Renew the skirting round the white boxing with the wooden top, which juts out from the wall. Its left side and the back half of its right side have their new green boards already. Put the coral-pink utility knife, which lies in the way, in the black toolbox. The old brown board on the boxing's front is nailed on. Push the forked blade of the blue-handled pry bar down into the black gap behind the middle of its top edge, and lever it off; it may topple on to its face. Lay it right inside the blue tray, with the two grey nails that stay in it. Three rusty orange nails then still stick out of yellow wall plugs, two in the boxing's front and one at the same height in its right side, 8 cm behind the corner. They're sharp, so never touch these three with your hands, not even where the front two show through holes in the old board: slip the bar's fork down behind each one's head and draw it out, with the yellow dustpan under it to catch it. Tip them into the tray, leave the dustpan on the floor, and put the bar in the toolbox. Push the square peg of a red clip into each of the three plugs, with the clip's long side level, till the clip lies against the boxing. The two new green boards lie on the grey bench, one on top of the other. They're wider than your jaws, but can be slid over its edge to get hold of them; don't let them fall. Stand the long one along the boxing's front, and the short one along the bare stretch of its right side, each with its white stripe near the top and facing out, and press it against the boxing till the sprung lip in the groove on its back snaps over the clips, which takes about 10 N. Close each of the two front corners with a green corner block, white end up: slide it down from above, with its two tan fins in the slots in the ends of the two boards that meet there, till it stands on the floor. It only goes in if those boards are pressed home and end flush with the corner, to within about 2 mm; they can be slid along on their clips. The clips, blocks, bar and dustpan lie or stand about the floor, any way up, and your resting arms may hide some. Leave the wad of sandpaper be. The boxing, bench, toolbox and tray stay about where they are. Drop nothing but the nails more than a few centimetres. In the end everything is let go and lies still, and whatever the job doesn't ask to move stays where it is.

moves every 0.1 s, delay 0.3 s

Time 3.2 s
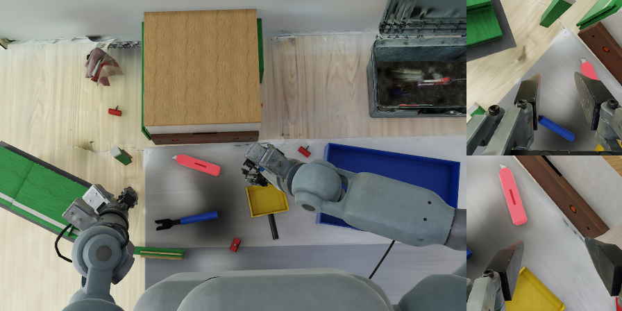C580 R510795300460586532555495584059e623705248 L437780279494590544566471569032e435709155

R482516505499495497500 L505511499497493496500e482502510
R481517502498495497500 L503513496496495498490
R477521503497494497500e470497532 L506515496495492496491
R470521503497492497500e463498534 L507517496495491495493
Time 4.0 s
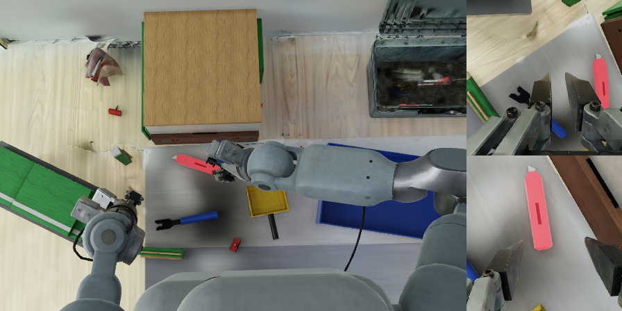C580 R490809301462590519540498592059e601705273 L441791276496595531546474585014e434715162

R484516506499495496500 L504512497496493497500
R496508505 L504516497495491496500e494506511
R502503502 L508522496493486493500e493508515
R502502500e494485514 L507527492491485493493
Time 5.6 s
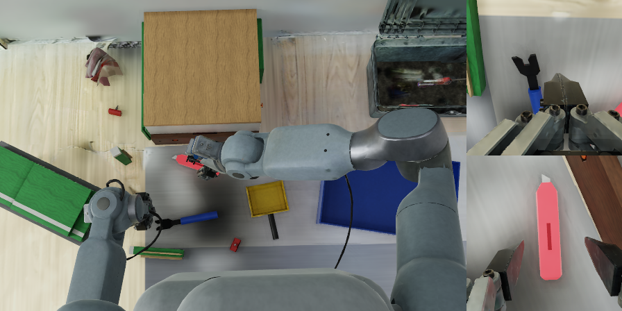C580 R479817302465593511531501595059e582697289 L449816269512599505492496600000e429723177

L502506498498497499500
Re495491507 L502503499
Re495491506 Le494498502
Le493498501
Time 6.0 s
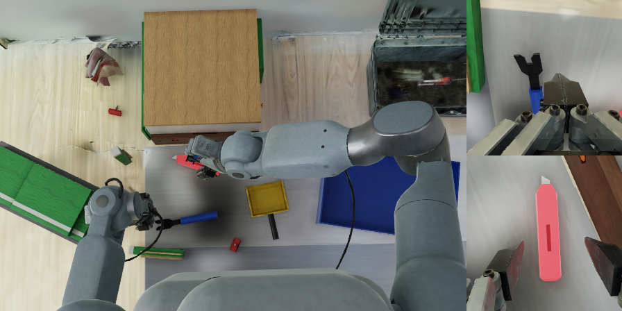C580 R479817303465593511531500595059e580694291 L449818268514599503487499599000e427723179

hold
hold
hold
hold
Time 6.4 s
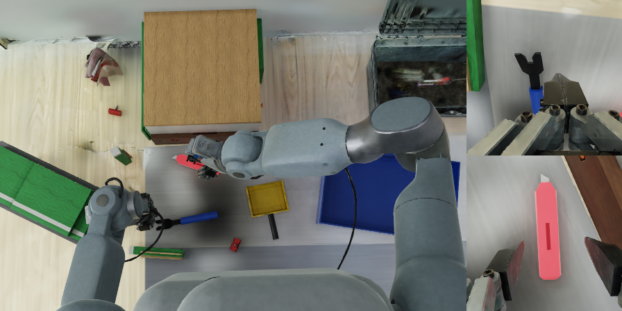C580 R480817303465593511531500595059e579693292 L450818268515599502486500599000e426723179

hold
hold
hold
hold
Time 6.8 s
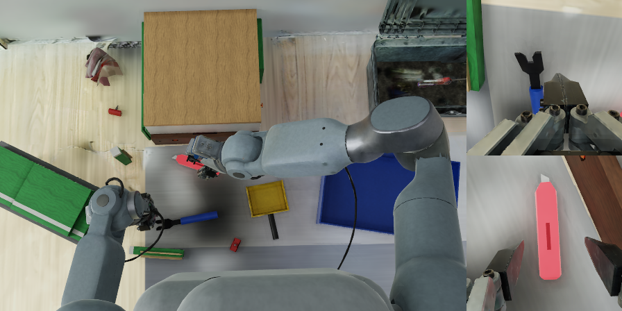C580 R480817303465593511531500595059e578693292 L450818268515599502486500599000e427723180

hold
R497511499 L500515499
R495522498 L499530497
R497527497 L500534493
R500523499 L501519488
R500519501 L503506485
R500518501 L504499483
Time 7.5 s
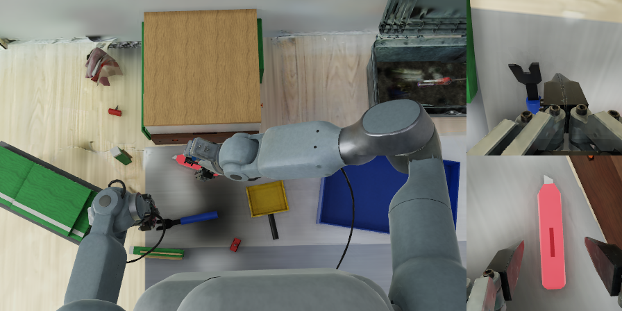C580 R477822302464593511531500595059e575695291 L450826268515599503485499599000e427723180

R500518501 L504496483e495491485
R501511501500500500460 L503497483e495490485
R502505500500500500460e502506495 L503499482
R502502500500500500460e504505496 L505502481
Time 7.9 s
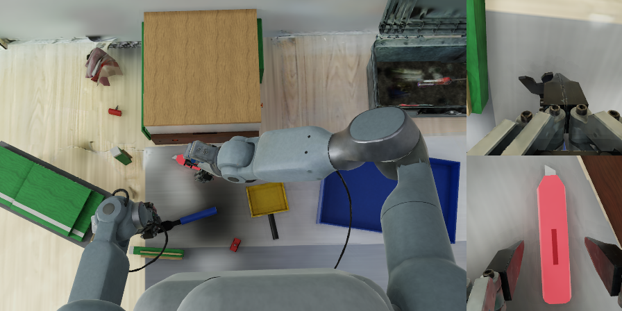C580 R477829302464593512531500595059e572699289 L450828263515599502485500599000e428722177

R502501500499501500470 L504503482
R502501500499501500472 L507492493500500500524
R502501500500501500472 L508482503500500500524
R502501501500500499472 L509480509501501499519
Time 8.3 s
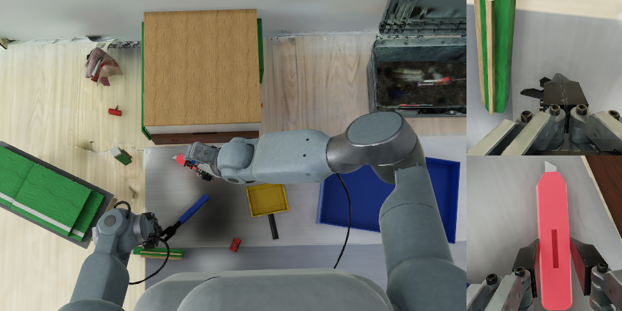C580 R476831302464593512530500595028e571701288 L451829256515599502485500599000e427719172

R502501500 L508484507501501500528
L507487505501500500523
L508489504500500500516
L507492503
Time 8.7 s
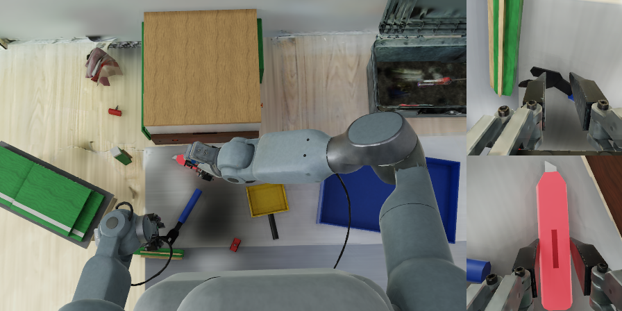C580 R476831302464593512531500595028e571701288 L454823256515599502485500599026e427718171

L507493504
L505494503e493498502
L504494502e491497503
L503495502
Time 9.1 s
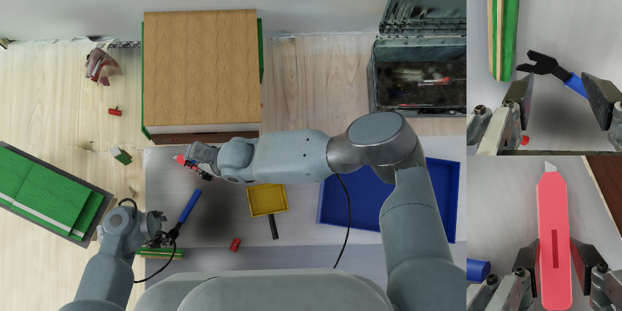C580 R476831302464593511531500595028e571701288 L457819257515599502485500599045e427718171

R500499500 L503497502
R500497500 L501498501
R500497500e505502498 L501499500
R499497500e505502498 Le495498501
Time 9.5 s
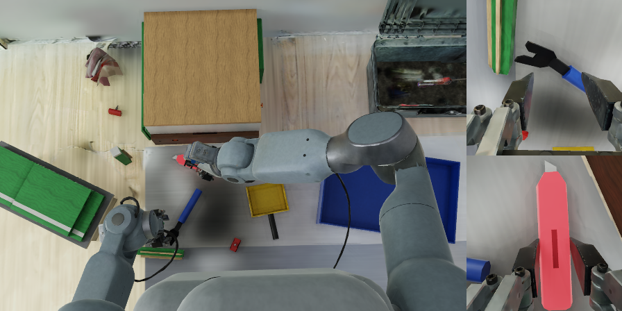C580 R477831302465593511531500595028e571701288 L458818258515599502485500599045e425718172

R497497499 Le495498501
R496497499
R495497499
R495497499
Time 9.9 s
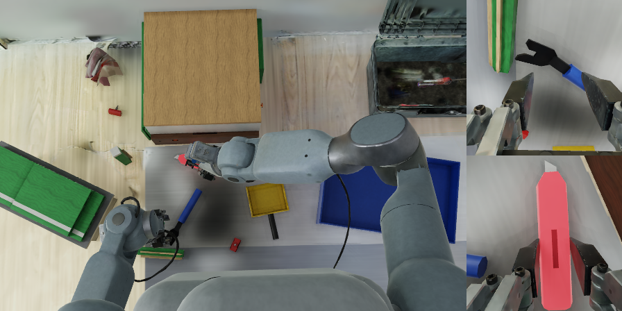C580 R478831303466593512531499595028e572701287 L458818258515599502485500599045e424718173

R496498499
R497498500
R498499500
hold
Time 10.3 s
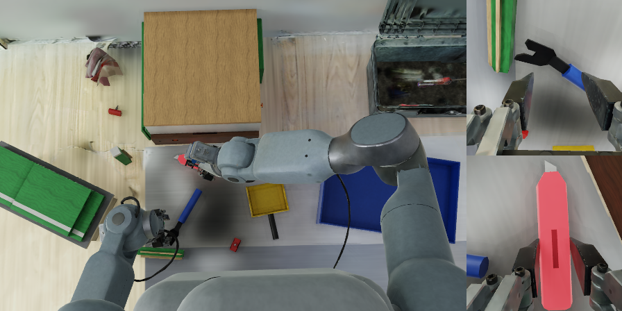C580 R478831302466593512531500595028e572701287 L458817258515599502485500599045e424718173

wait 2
R509488500 L501502502498495499500
R519477500500501500490 L502503504496490498500
R525472501 L501504505495488497500
R526475499501501499490 L500505505495489497500
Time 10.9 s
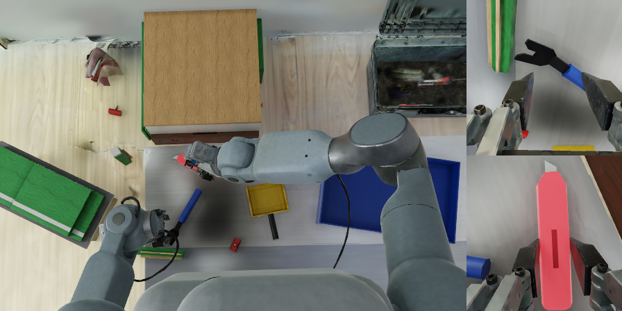C580 R477830302465593511531500595028e574701287 L459817258515599502484501599045e424718173

R529480498500501498490 L500505504495489498500e502506510
R531483498 L501505504495489498500e501506510
R524487500501501499490 L500504502497493499500
R525488498e515479506 L501504502496492499500
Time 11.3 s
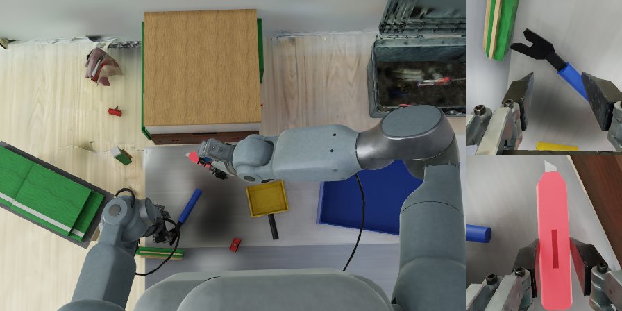C580 R488821302466593512532499595028e585695289 L460819260519598498469508595045e428721176

R529486496500501498490e517474507 L502504503495490498500
R536485500501501497490 L501504506495489497500
R526489499 L500503503497492498500
R525489498 L500504503497492499496
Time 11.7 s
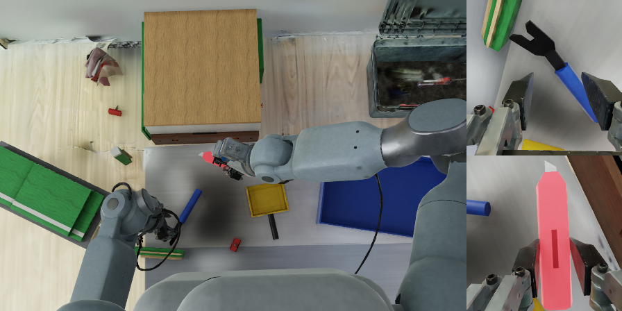C580 R498815301467594513534499594028e594688290 L460820261522597495458514590045e429723179

R530486499500500498490e518475501 L502504502495490498500e502504508
R536485499500501497490e519472500 L502504504495489498500e501504509
R525488499 L499504503497493499500
R526490501501501499490 L500504502496492498500
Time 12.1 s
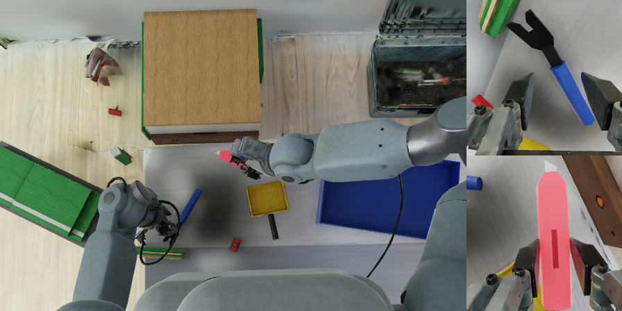C580 R510809301469594514535498594028e603680289 L461821263526596493447520582044e432726181

R531489502501501499490 L501504503495490498500
R537488502500502498490e520475494 L501504505495489498500
R526491501e510478499 L502503503497492498500
R526492503500500498490 L501504502497492498500
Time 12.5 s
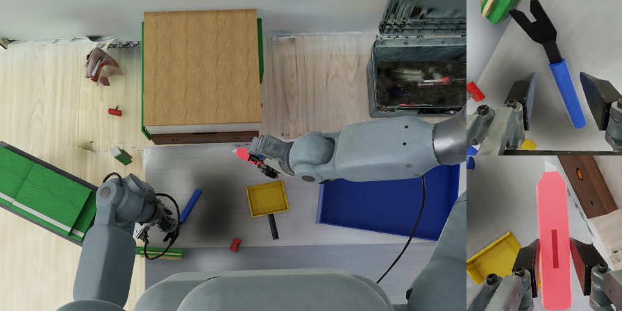C580 R521804302471595515536496593028e610672288 L462823264529595490438526574042e433727184

R533492505500501498490 L502504503495490498500
R538492508501502498490 L502504504495489497500
R527494505 L501503504497492498500
R526495506500501498490 L501506501496492499500
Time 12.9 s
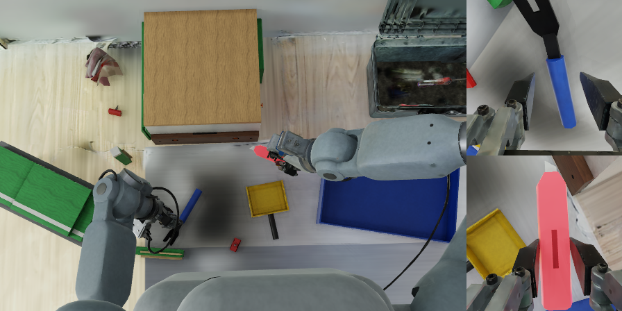C580 R532800303473595515538496593028e616664286 L463824265533594489430532563042e437729187

R531494508e511484491 L503508502495490498500
R538494511500502498490 L505509503495489497500
R530497509500502498490 L502507502497492498500
R529497509501501498490 L503509500499496499500
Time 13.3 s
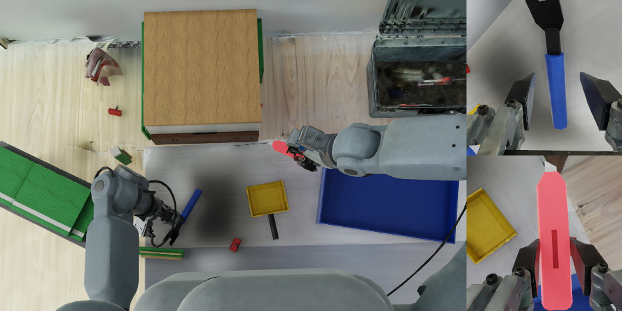C580 R544797305475596516539495592028e622658281 L464825267536592488423537553042e445731189

R533495510501501498490 L504512498
R539495512500502497490 L507512497
R529496510 L505509498e495500501
R529496510501502498490 L502506498499500500460e492500501
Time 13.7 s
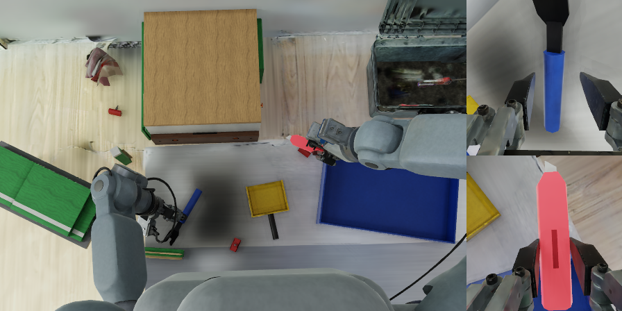C580 R556795309477596516540494592028e627653277 L465829268539591489420540544042e452733192

R533495511 L500504496499501500460
R539495513501502498490 L502504497499500500470
R530496511501502498490 L501504498499500500479
R528496511 L501503498499500500479
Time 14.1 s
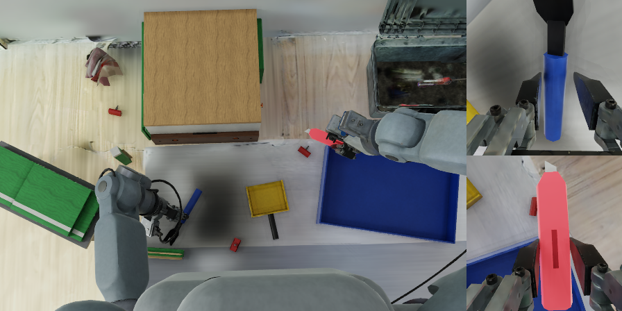C580 R567793312479596517541493591028e631648272 L466832267539591489420540544026e452733192

R531495514500501498490 L501503497500500500479
R538494519501503497490 L501503497
R527496514501502498490 L500503497
R526496516 L500503497
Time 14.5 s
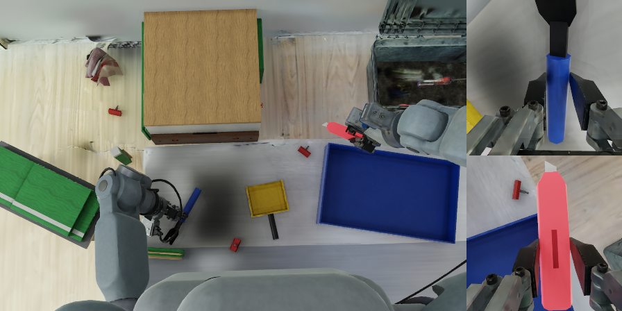C580 R579791316480597517542492590028e635645268 L467832268540591488420540544021e452733193

R529495520500501498490 L501503497
R535494526501503497490 L501503497
R525496519501502498490e503502495 L500503497
R523496519501501498490e502503497 L500500497
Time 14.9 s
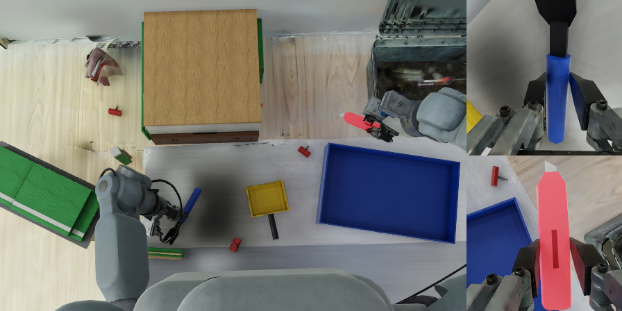C580 R589789323482597518543491590028e636644266 L467832268540591489420540544021e452733193

R525495523500502498490 L500496497
R530494528501502498490 L500493497
R522495523 L501494499
R523495522501502498490 L501497499
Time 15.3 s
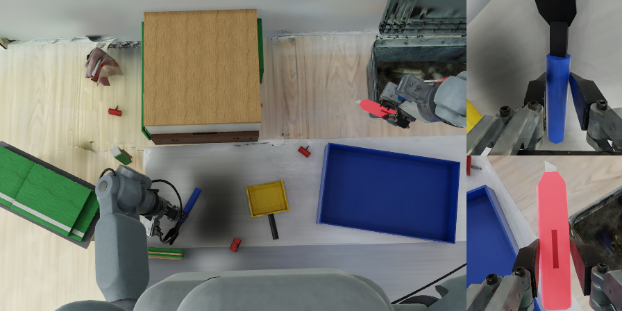C580 R599787330485597518545490589028e636643265 L467831267540591489420540544021e452733192

R524494525 L500499498
R528493529501502497490 L500500498
R523496521501502497490e498506503 L500501498
R521497521e498508504 L500501498
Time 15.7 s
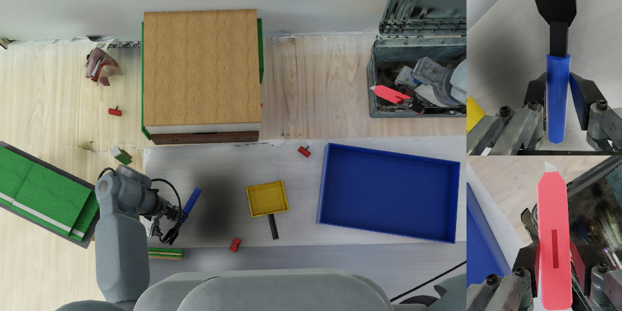C580 R608785339487597519546489588028e635643268 L467829267539591489420540545021e453733192

R525497523500502499490 L500501498
R531496529501502497490
R521497522
R513514513
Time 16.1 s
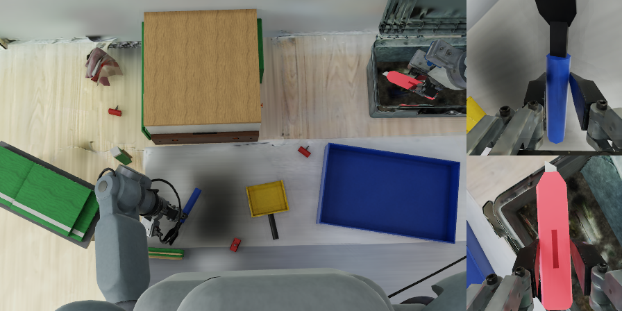C580 R616783348489598519547488587028e633645270 L467830267539591489420540544021e453733192

R507529509
R507537507
R507524505e493523506
R506524504e494524504
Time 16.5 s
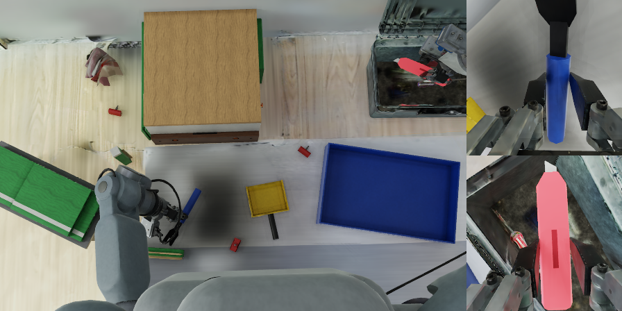C580 R622786356491597520548486587028e629649275 L467830267539591488420540544021e453733192

R503530505
R502536503
R503527502
R505522502
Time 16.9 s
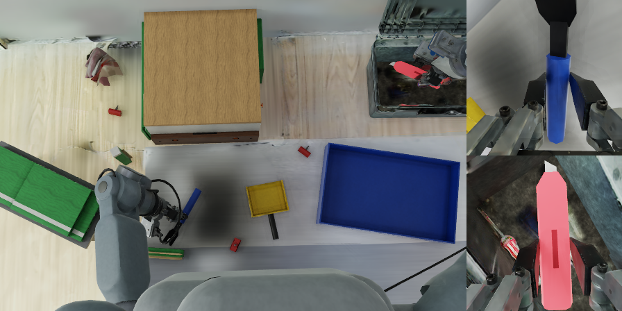C580 R624797358491597520548486587028e625659279 L467830267539591488420540544021e453733192

R504519504
R503519502
R503515502
R504512502
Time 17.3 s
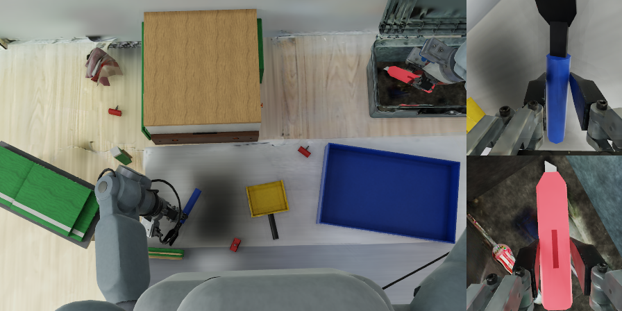C580 R623808359491598520548486587028e619669282 L467830267539591488420540544021e453733192

R503509502
R502507502
R502506502
R501506502
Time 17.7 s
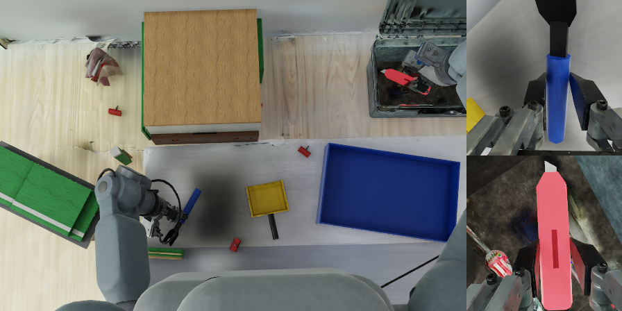C580 R624814360491598520548486587028e615676283 L467830267539591488420540544021e453733192

R502506501
R502507501
R501504501
hold
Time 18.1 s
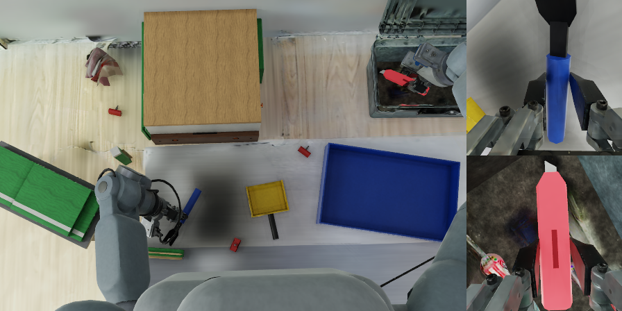C580 R624817360491598520548486587028e613679283 L467830267539591488420540544021e453733192

hold
hold
hold
hold
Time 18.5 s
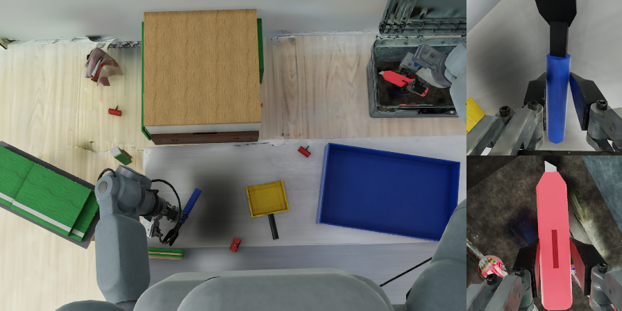C580 R624818360491598520548486587028e611681283 L467830267539591488420540544021e453733191

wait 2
R501500501500501500514 L500495501505504501490
R501500501500501500514 L500490502511509502490
R500500500500500500512 L501491504514511503490
R499501498500500500505 L502495504515511503490e483490475
R499501498 L502497503515512502490e476488475
L498499499514513504490
R502485498 L502499502514512503490
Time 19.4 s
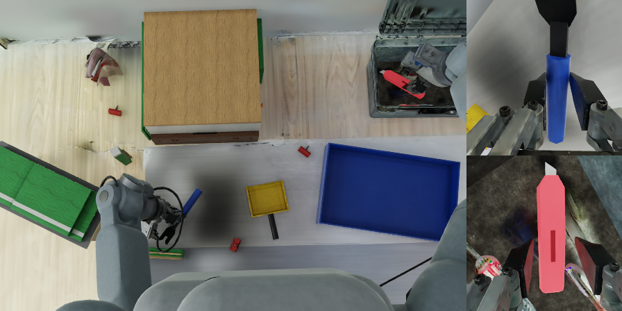C580 R624818361492597521549486586041e612681283 L466827268536593499425530559021e453731184

R502470497 L503498502514512502490e480487481
R499476499 L502499501508507501490e474490489
R494477497 L500500499506506502490
R495471493 L503499502509507502490
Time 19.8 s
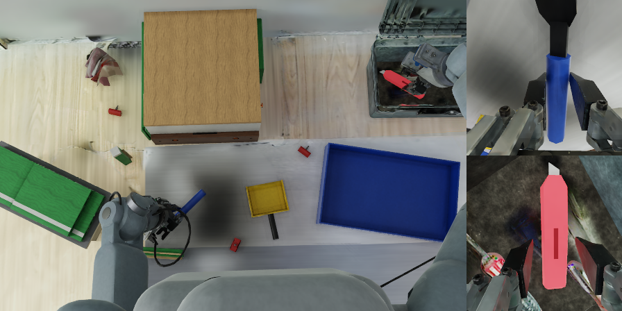C580 R625814360492598520549486586041e614677283 L466827270532594513436512576021e447726176

R500465496 L502499500509508501490e480489490
R496465495 L500499500509508502490e475489492
R494465494e521475482 L499499501510509503490
R495465494e521479480 L505499500509509501490
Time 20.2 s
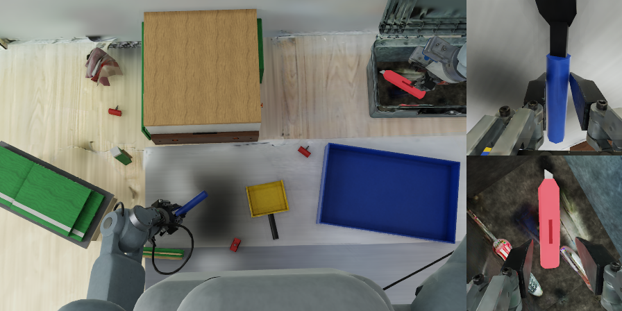C580 R625803358492598521549486586041e622665280 L466827271532592521444500583021e441723171

R489469488 L502499501510508502490
R485472481 L500500501510508502490e484490494
R485476478 L501501498509508502490e482491496
R483482474 L500501500509508502490
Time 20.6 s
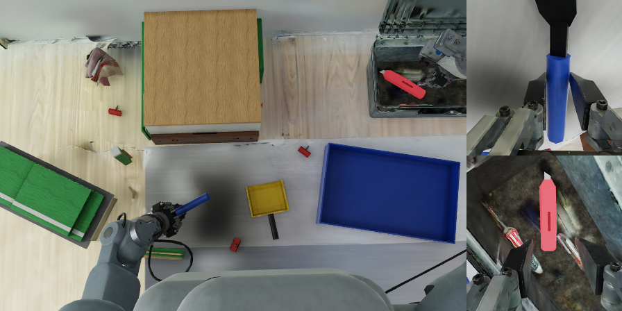C580 R625789355493598520549486586041e630654273 L466827272532589531454486588021e434719168

R481486470 L502501499509508502490
R481489468 L500501499509508502490
R481489468 L501501499509508502490
R480489468e515499469 L500501500509508502490
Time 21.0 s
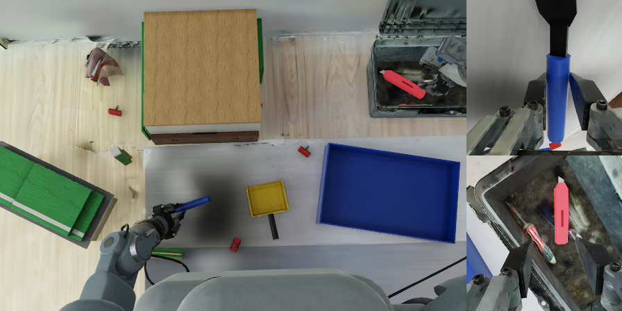C580 R621780346493598521549485586041e638647263 L466826273534585540465472589021e429715166

R480490468e513501470 L501501500509508501490
R485493483 L500501500511510502490
R492497496 L500501500513511503490
L500502499513511503490
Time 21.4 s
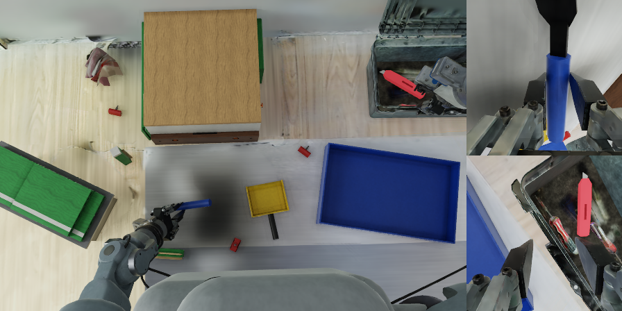C580 R615776333493598520549486586041e643645252 L466826274537580548476458588021e425713165

L501502499513512503490
L500501500514512503490
L500501502514511503490
L500502501514512503490
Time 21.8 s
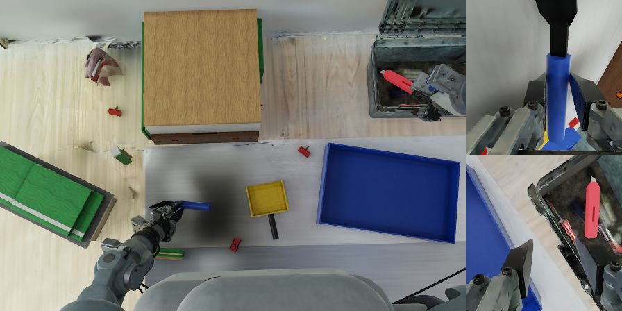C580 R613775331492598520549486586041e645645249 L466826275542571557492440580021e421712166

Re498494504 L500501502514512503490
Re498494505 L498502503514511503490
L500502502514511502490
L500503501513512503490
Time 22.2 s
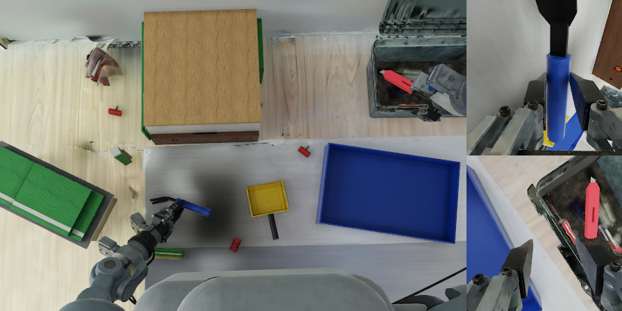C580 R613775331492597521549486586041e645645249 L466825276549559563508424565021e417712170

L499504502513512503490
L498511503511508502490
L497520502507505502490
L500513501502503501515
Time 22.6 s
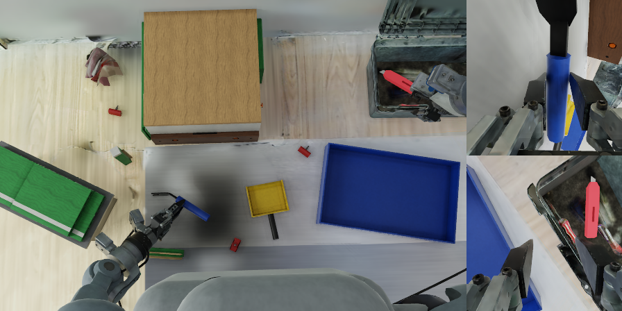C580 R613775331492598521549486586041e644644250 L467825277559548565521413545021e414714176

Re497494505 L499501503500501501515
Re497493506 L501494504501500500513
L502494503501500500505
L498495500
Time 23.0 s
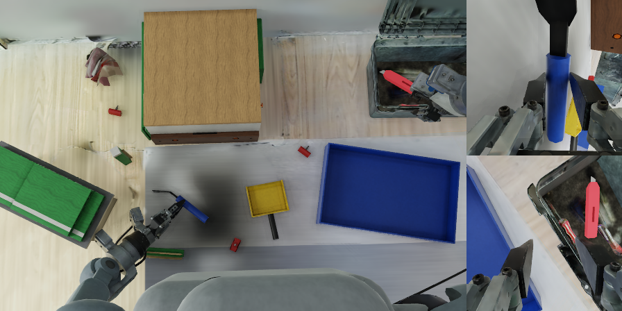C580 R612775331491597521549486586041e644644250 L466830277562544565525410536027e415718183

L496494499
L493493497
L493492498
L492493499
